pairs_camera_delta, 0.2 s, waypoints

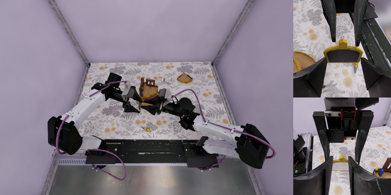R -10 34 664, -96 -28 2, 25 -82 51, 29. L -37 47 708, 94 33 7, -26 83 -49, 64. Camera 858, -2 -51 -86

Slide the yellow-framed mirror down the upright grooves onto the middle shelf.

R: position x=-6 y=-3 z=+1 rotation rx=+0.9 ry=+0.9 rz=+0.0 grip=+1 | L: position x=+0 y=+0 z=+0 rotation rx=+0.1 ry=-0.2 rz=+0.0 grip=-41
